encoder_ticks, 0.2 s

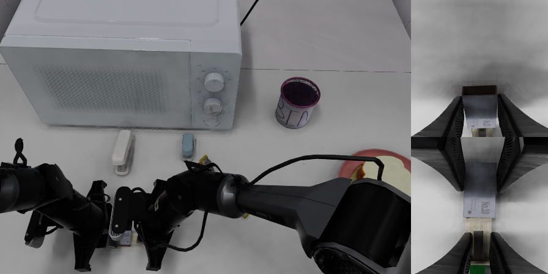R joints 54 125 -81 25 31 -56, 237 113 24, -1 43 -90, 100 1 -1, 16. L joints -17 104 -38 -36 31 -72, 234 178 16, -1 -31 -95, 100 -1 0, 30. Camera 5 6 708, 56 -1 -83, 1 -100 2
2658,3470,1130,2328,2402,1412,16,1858,3229,1618,1634,2396,1231,30

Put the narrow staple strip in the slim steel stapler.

2659,3474,1142,2336,2382,1404,16,1856,3235,1613,1633,2396,1230,20
